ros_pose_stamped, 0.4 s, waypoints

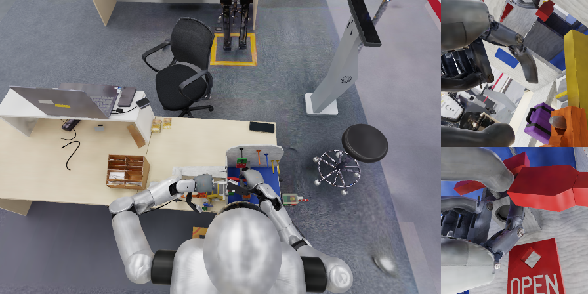R 417 -23 169, 10 42 -90, 97 14 18, 0, tips 39 137 86, 40 140 113, 15 109 55, -1 115 59, -24 114 57. L 387 140 134, 55 -3 -83, -1 100 -5, 46, tips 44 -116 99, 45 -159 130, 17 -105 64, 1 -110 63, -23 -110 63. Camera -19 39 1316, 47 3 -88, 4 -100 -1
right_pose: {position: {x: 0.4166, y: -0.0232, z: 0.1695}, orientation: {x: -0.624, y: -0.750, z: -0.198, w: 0.098}}
right_gripper: {position: 0.0000}
right_thumb: {thumb_x: 0.0388, thumb_y: 0.1371, thumb_z: 0.0855}
right_index: {index_x: 0.0396, index_y: 0.1404, index_z: 0.1125}
right_middle: {middle_x: 0.0153, middle_y: 0.1089, middle_z: 0.0548}
right_ring: {ring_x: -0.0007, ring_y: 0.1154, ring_z: 0.0593}
right_little: {little_x: -0.0243, little_y: 0.1139, little_z: 0.0572}
left_pose: {position: {x: 0.3868, y: 0.1404, z: 0.1340}, orientation: {x: -0.012, y: 0.957, z: -0.021, w: 0.288}}
left_gripper: {position: 0.0458}
left_thumb: {thumb_x: 0.0435, thumb_y: -0.1155, thumb_z: 0.0992}
left_index: {index_x: 0.0453, index_y: -0.1590, index_z: 0.1297}
left_middle: {middle_x: 0.0168, middle_y: -0.1052, middle_z: 0.0639}
left_ring: {ring_x: 0.0012, ring_y: -0.1099, ring_z: 0.0632}
left_little: {little_x: -0.0225, little_y: -0.1101, little_z: 0.0626}

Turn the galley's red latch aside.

right_pose: {position: {x: 0.4161, y: -0.0219, z: 0.1753}, orientation: {x: -0.621, y: -0.752, z: -0.198, w: 0.098}}
right_thumb: {thumb_x: 0.0389, thumb_y: 0.1371, thumb_z: 0.0856}
right_index: {index_x: 0.0396, index_y: 0.1403, index_z: 0.1125}
right_ring: {ring_x: -0.0007, ring_y: 0.1154, ring_z: 0.0592}
left_pose: {position: {x: 0.3869, y: 0.1405, z: 0.1343}, orientation: {x: -0.013, y: 0.957, z: -0.021, w: 0.288}}
left_gripper: {position: 0.0493}
left_thumb: {thumb_x: 0.0435, thumb_y: -0.1157, thumb_z: 0.0990}
left_index: {index_x: 0.0452, index_y: -0.1584, index_z: 0.1296}
